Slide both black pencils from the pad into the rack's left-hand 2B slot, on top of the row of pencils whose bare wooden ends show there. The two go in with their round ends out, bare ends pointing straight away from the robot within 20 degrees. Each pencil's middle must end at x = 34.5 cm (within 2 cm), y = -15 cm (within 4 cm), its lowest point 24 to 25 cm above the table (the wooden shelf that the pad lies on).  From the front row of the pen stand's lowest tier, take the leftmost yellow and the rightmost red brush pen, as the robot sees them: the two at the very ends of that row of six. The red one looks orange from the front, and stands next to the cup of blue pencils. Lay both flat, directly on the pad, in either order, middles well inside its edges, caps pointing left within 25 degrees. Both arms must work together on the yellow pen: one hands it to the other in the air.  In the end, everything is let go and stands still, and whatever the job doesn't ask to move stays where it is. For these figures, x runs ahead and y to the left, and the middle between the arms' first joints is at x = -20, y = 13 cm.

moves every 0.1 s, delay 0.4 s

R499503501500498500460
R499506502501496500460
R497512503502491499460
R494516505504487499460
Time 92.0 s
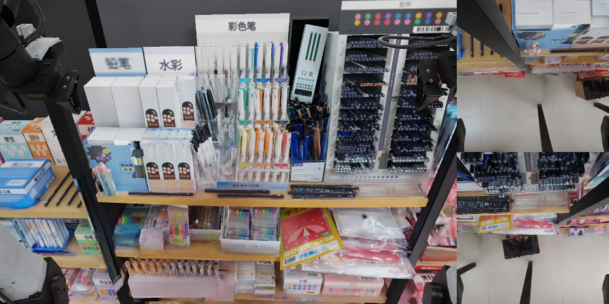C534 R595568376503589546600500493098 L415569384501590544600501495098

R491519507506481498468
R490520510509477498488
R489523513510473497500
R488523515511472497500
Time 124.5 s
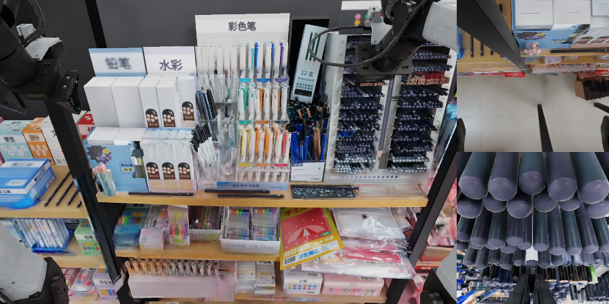C534 R577572423504567574600500495006 L415569384501590544600501495098

R504502502
R504502502
R504502502
R504502502
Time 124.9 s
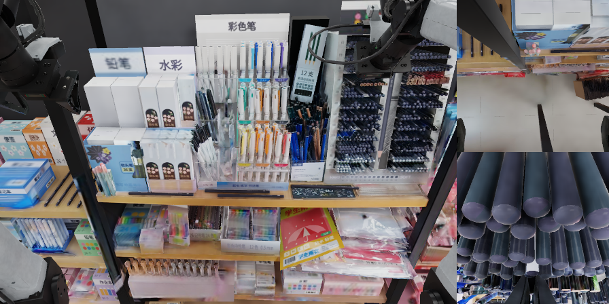C534 R576572424503568574600500495006 L415569384501590544600501495098

R504502502
R504502502
R503501502
R503501502
R503500502
R503500502
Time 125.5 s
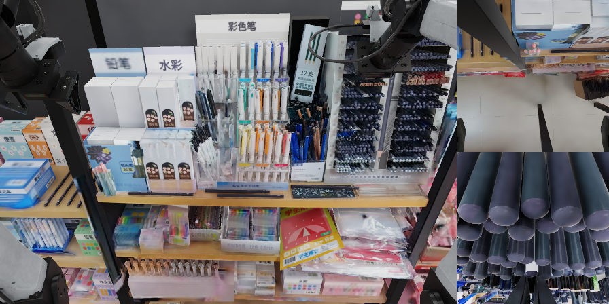C534 R577572424503569573600500495006 L415569384501590544600501495098

R503500502
R503500502
R503500502
R503500502
R502500502
R502500502
R502500502
R502500502
R502500502
R502500502
R502500502
R502500502
R502500502
R501500502
R501500502501500500514
R501500502501500500512
R501500502501500500508
R497499499
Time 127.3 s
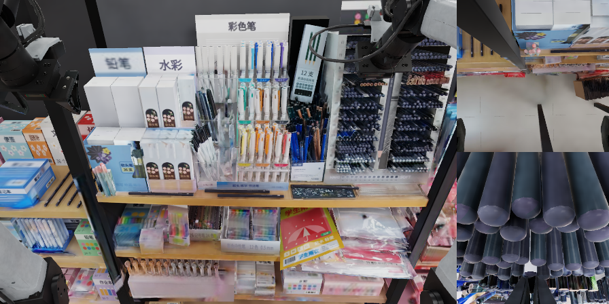C534 R577572424503569572600500495006 L415569384501590544600501495098

R495498497
R494497496
R494495494
R494493492
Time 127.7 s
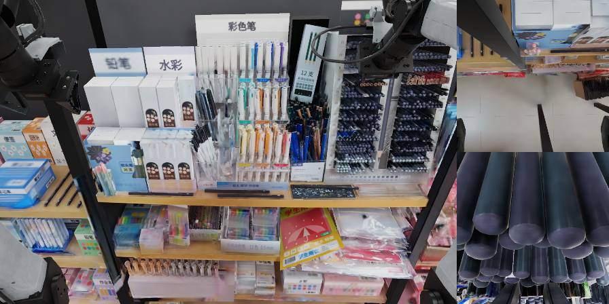C534 R579573425505569572600500494018 L415569384501590544600501495098

R494490482
R493486473
R493486458
R492488445
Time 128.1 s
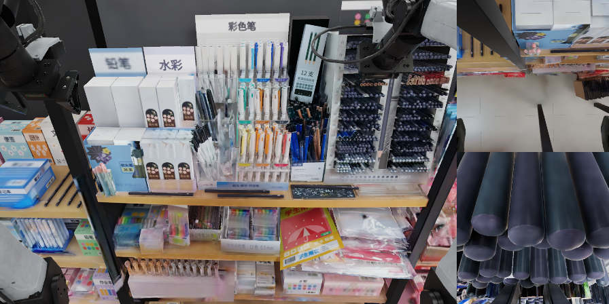C534 R579573425505569572600500494018 L415569384501590544600501495098

R493493449498497500500
R492502449498494499500
R492512450497491498500
R492517458496491498500
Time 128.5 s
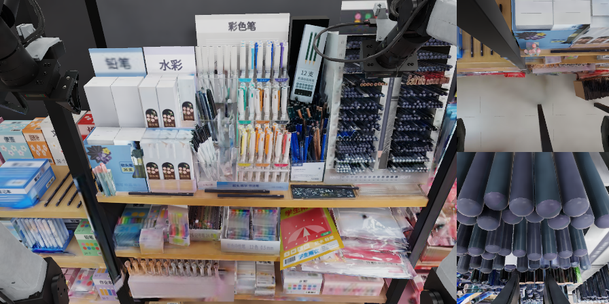C534 R579569419505567574600500493018 L415569384501590544600501495098

R493515466499486496500
R495517471501481495500
R497525472500476493500
R495525474502471493500
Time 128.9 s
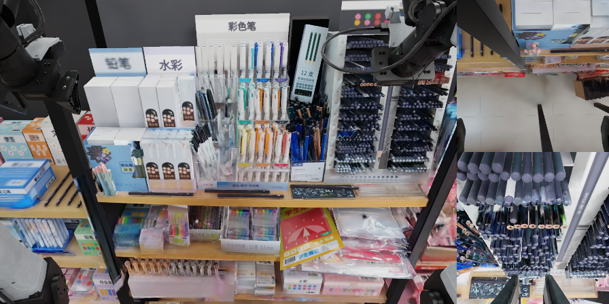C534 R580571406505567574600497496018 L415569384501590544600501495098

R492522478504468492500
R489523479504466492500
R487522479505466492500
R486522479505465492500
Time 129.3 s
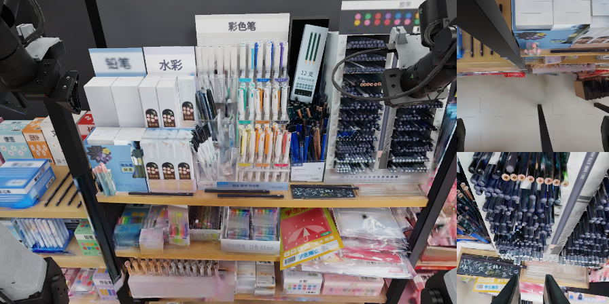C534 R583578399499568573599490510018 L415569384501590544600501495098

R486523477505465492500
R486522477505465492500
R484524479505464493500
R483526482505464493500
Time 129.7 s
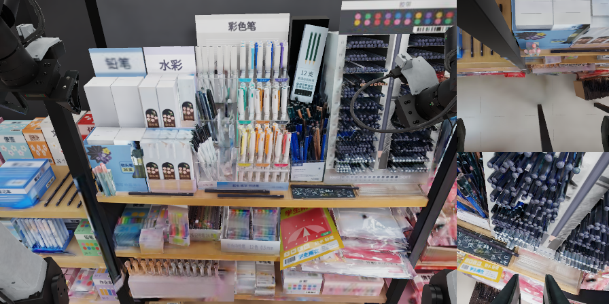C534 R586587395487568572592481534018 L415569384501590544600501495098

R480532489504464493500
R478537493503465494500
R476538499503465494500
R476537502503467494500
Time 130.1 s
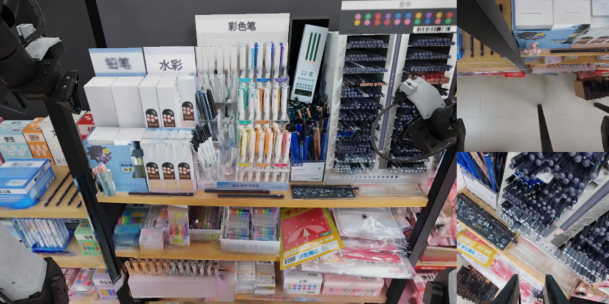C534 R589595391476568569578470556018 L415569384501590544600501495098

R476537505504467494500
R476537505504468495500
R476536507504469496500
R476533509504471496500
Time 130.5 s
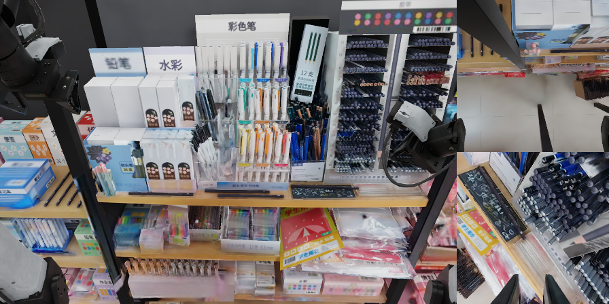C534 R587607393464571561555464575018 L415569384501590544600501495098

R479526513504476498500
R480519514504481500500
R482514511503486502500
R481506503502490503500
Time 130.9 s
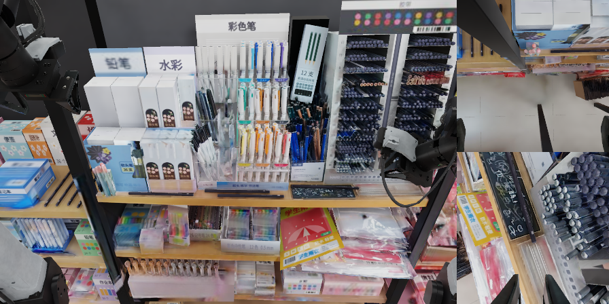C534 R586623397456574550531460586018 L415569384501590544600501495098

R481503501500492505500
R481503501499493505500
R482506501498494506500
R481506498497495506500
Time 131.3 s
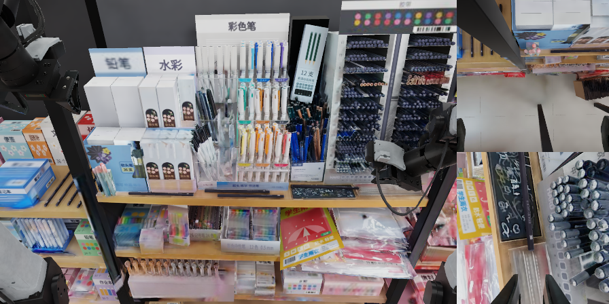C534 R586630404454575548518455588018 L415569384501590544600501495098

R482504496497495506500
R482501496497495506500
R482501496497496506500
R482502495497496506500
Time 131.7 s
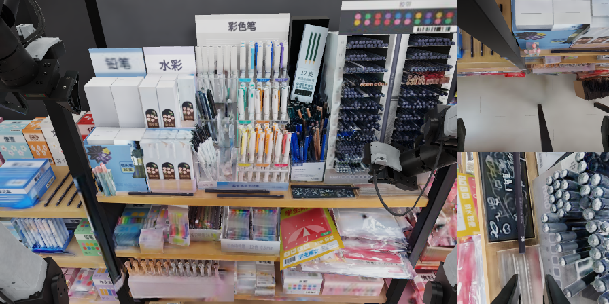C534 R586633407454575548515454587018 L415569384501590544600501495098

R481503495497496507500
R482502493496496507500
R482500492496496507500
R481497491496496507500
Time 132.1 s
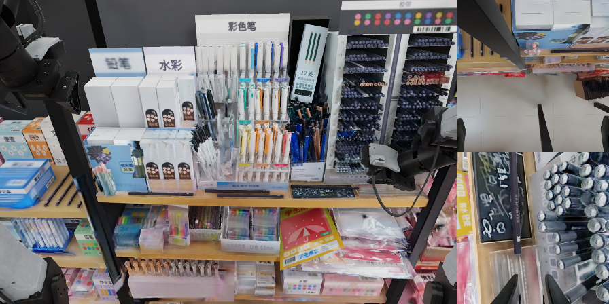C534 R586634409454574548514453587018 L415569384501590544600501495098

R481496490496496507500
R481497490496496507500
R481497489496496507500
R481497489496496507500
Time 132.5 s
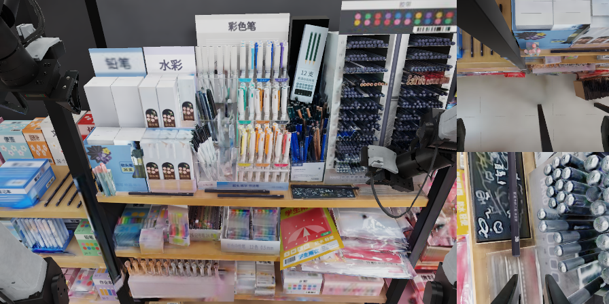C534 R586636410454574548514452587018 L415569384501590544600501495098

R481497489496496507500
R480497489496496507500
R480498489495496507500
R483498489495497506500
R486498489495497506500
R487498489496498506500
R487498490496498505500
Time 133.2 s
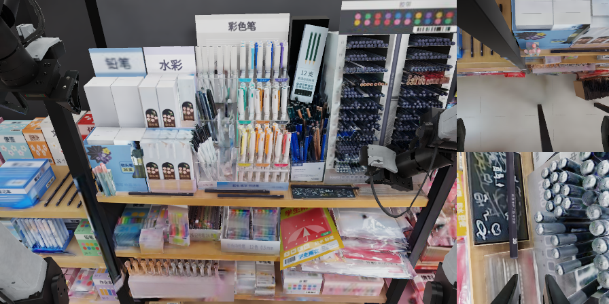C534 R585635410453574548514452587018 L415569384501590544600501495098

R487499490496498505500
R487498490496498505500
R487498490496498505500
R487499490496498505500
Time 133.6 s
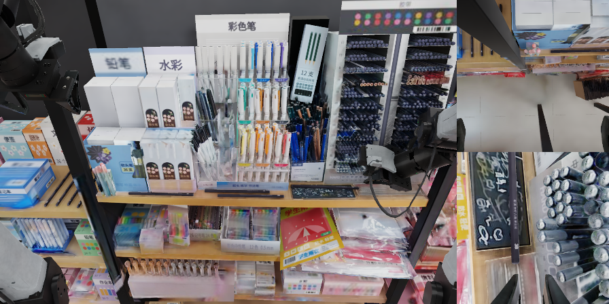C534 R584635410452574548514452587018 L415569384501590544600501495098

R487499490496498505500
R487499490496498505500
R487499490496498505500
R487499490496498505500
R489499490496498505500
R492499491496499504500
R495499494497500503500
R497499496
R498498497
R498498497
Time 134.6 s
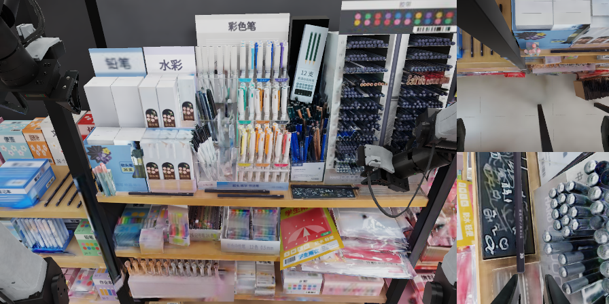C534 R582635408449573545513455588018 L415569384501590544600501495098

R498498497
R498498498
R498498498
R498498498
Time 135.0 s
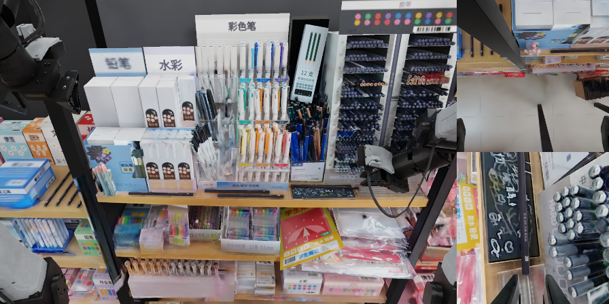C534 R581635408448573544514456589018 L415569384501590544600501495098

R498498498
R498498498
R499498498
R499498498
R500498499
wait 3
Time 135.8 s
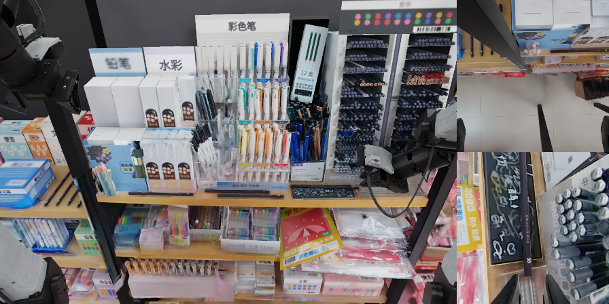C534 R581635407448573544514457589018 L415569384501590544600501495098

R499502501501499500500
R498505503
R497509506502498500500
R496513507
R497516507
R498516507501498500500
R499515507
R499514508502499499500
R500511510504499499500
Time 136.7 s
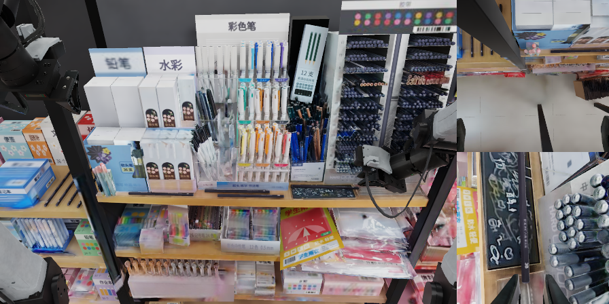C534 R580637409447572544513456589018 L415569384501590544600501495098

R501509511504499498500
R502508508503499499500
R501508505
R501507504
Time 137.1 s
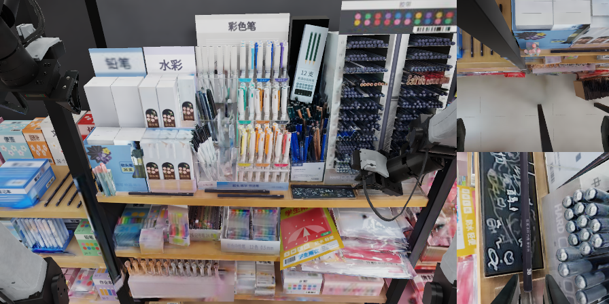C534 R579639410446572544512455588018 L415569384501590544600501495098

R501506503
R501507503
R501507503
R501507503
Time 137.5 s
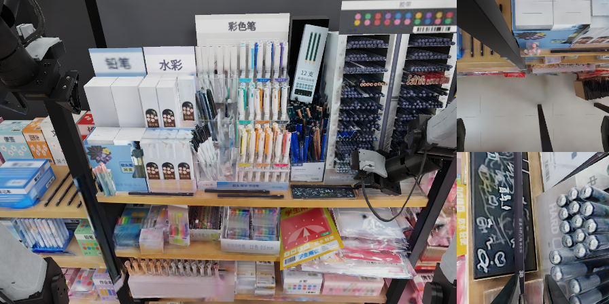C534 R579640411447571546512453587018 L415569384501590544600501495098

R501507503
R501507503
R501505502
R501502502
R501499503
R501499502
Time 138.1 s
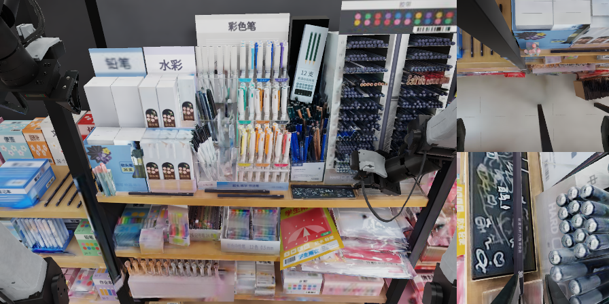C534 R579641411446571545512453588018 L415569384501590544600501495098

R501499502
hold
hold
hold
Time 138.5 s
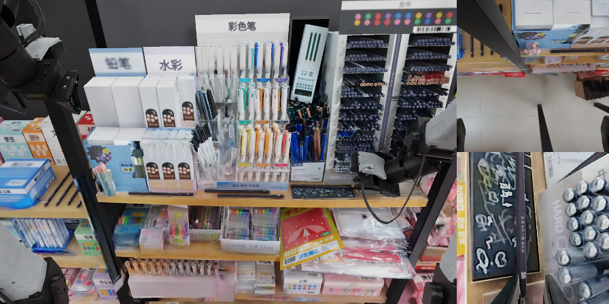C534 R579641411446571545512453588018 L415569384501590544600501495098

hold
hold
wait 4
R500504499499500500500
R499508497498500500500
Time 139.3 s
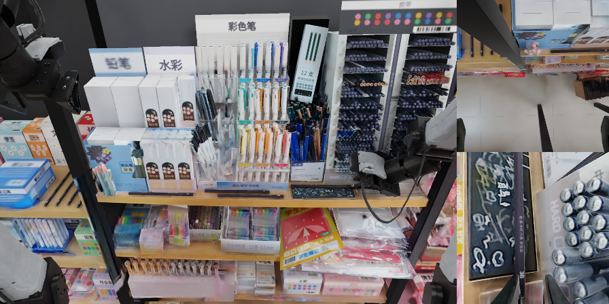C534 R579641412446571545511452587018 L415569384501590544600501495098

R499511496497500501500
R499513495496500501500
R499512495496501500500
R500512494495501500500
R501513493495501499495
R501513493495501499495
R501513492495501499493
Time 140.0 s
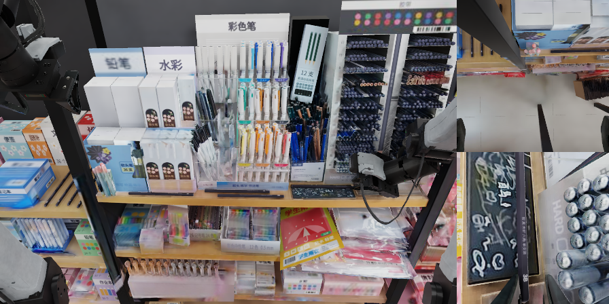C534 R579642412445570545511453587018 L415569384501590544600501495098

R501514492495501499494
R501514492495501499495
R501514492494501499495
R500515492494501499495
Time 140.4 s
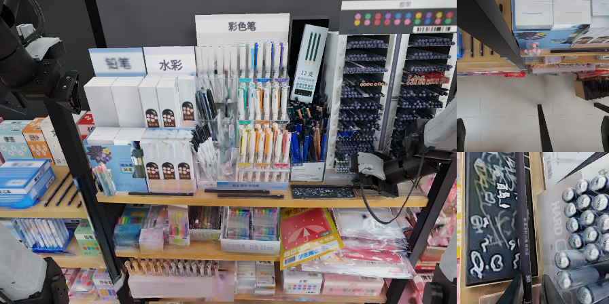C534 R579642412445570545511453587012 L415569384501590544600501495098

R501515492494501499500
R502510492495502498500
R501503492496502498500
R501491490496502500506
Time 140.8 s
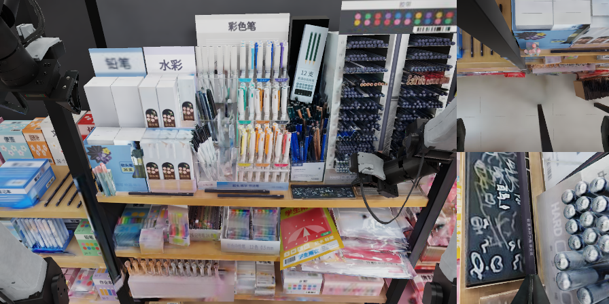C534 R579642412444570545511452587000 L415569384501590544600501495098

R501480487497502501500
R501473486497502502500
R501469487499502503500
R501478489499502503500
R501486492499502502500
R501491494
R500492494
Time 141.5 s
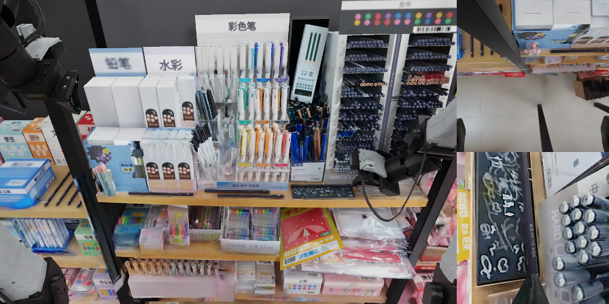C534 R578637410444570544512454588000 L415569384501590544600501495098

R500492495
R500492495
R500492495
R500492495
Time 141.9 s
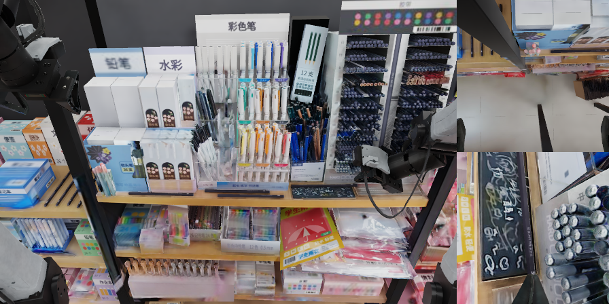C534 R578636409443569544513455588000 L415569384501590544600501495098

R500492495
R500492495
R500494495
R500498496
R501501497
R501502497
R501502498
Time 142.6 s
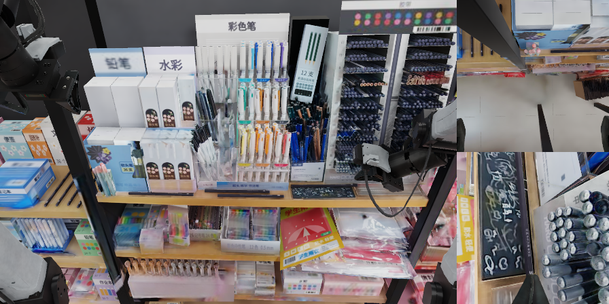C534 R578634409443569545513454588000 L415569384501590544600501495098

R500502498
R500502498
R500502498
R500502498
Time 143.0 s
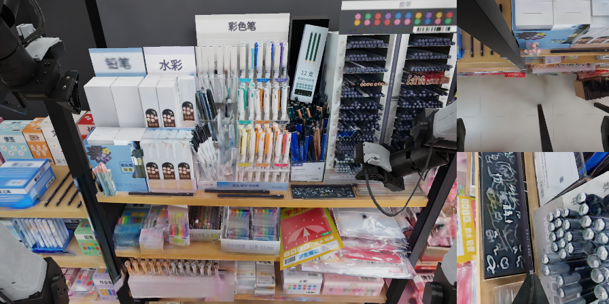C534 R578633408443569545514454588000 L415569384501590544600501495098

R500502498
R500502498
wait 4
R495498499499500498518
R490497498499500496518
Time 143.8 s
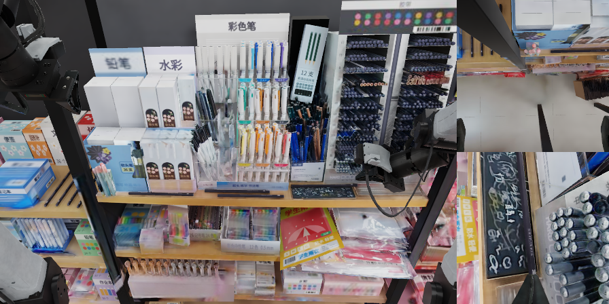C534 R578634408443569544514455588000 L415569384501590544600501495098

R478492494498501491511
R469489492498503486500
R464486492498504482500
R466487495498506479500
R473490498498508479500
R475496498497510478500
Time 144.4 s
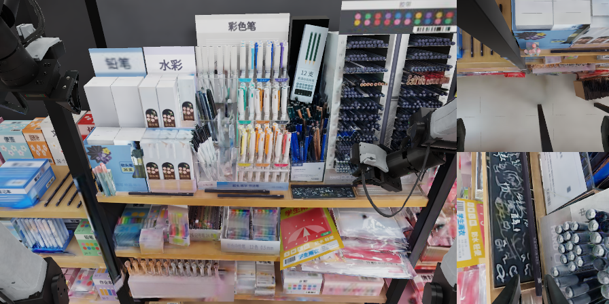C534 R572632405445572542511457589017 L415569384501590544600501495098

R478500500496511478500
R488500504498510482500
R495502514500509485500
R500507521501509487500
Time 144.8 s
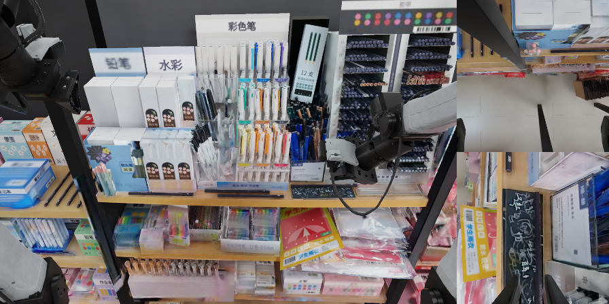C534 R557627402458581541504456590017 L415569384501590544600501495098

R501510521501507489500
R500513519501504491500
R502511518502503493500
R503509520503503495500
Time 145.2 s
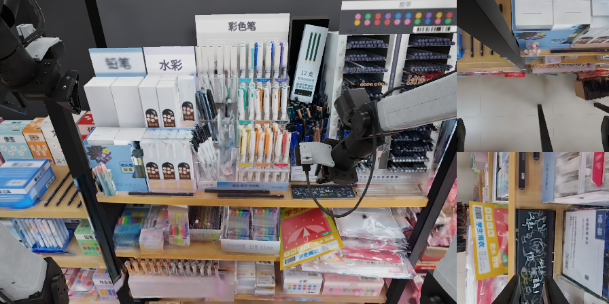C534 R551627402472587540503459591017 L415569384501590544600501495098

R502506521504502496500
R501505521505501496500
R501502519505501497500
R501502520505501497500
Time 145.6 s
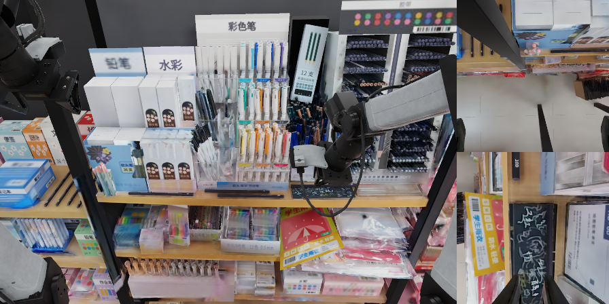C534 R551632404477590538503462592017 L415569384501590544600501495098

R501503520505501497500
R501504520505501497500
R501503518504501497500
R501501516504501497500
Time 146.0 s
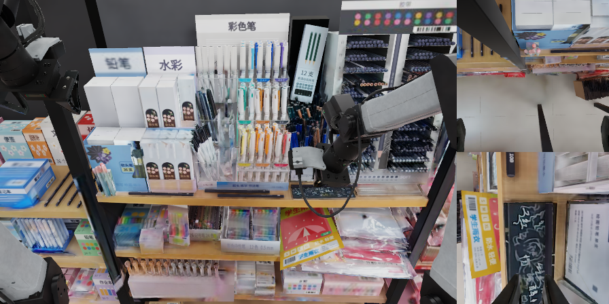C534 R551634405478590538503462592017 L415569384501590544600501495098

R501499515504500497500
R501499514504500497500
R501500514504500497500
R501500513504500497500
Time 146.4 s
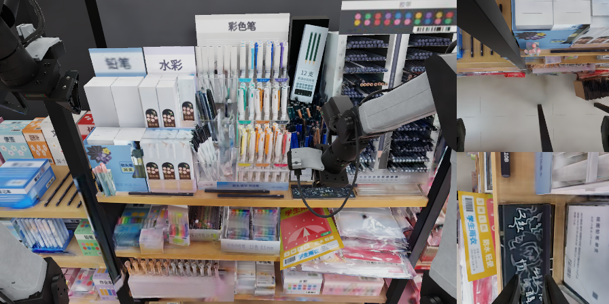C534 R551635407478590538503462592017 L415569384501590544600501495098

R501500513504500497500
R501500513504500497500
R501500513504500497500
R501500513504500497500
R502500512504500497500
R502499508503500497500
R501499504
R500499503
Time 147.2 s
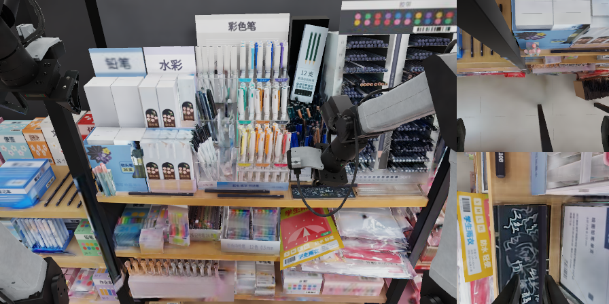C534 R551635408478589539504460592017 L415569384501590544600501495098

R500499502
hold
hold
hold
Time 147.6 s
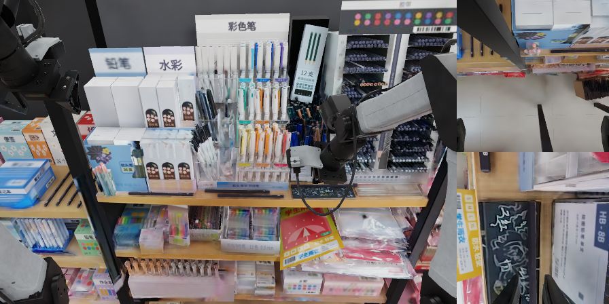C534 R552635410480589541504459591017 L415569384501590544600501495098

R498504502
R495508503500499500500
R493512505501498501500
R492513505
R493510505
R493509504
R494508504
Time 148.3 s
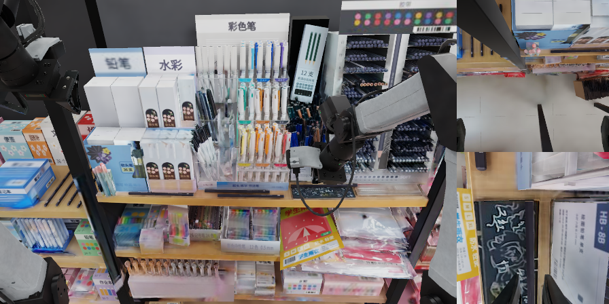C534 R551637411481589541503459591017 L415569384501590544600501495098

R495508504501498501500
R496506503
R496503505502499502500
R497502506503499502500
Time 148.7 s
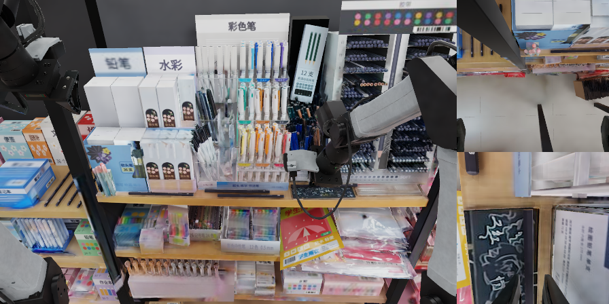C534 R550640413480588542503457590017 L415569384501590544600501495098

R497502505502499502500
R497501504
R497501502
R497500501
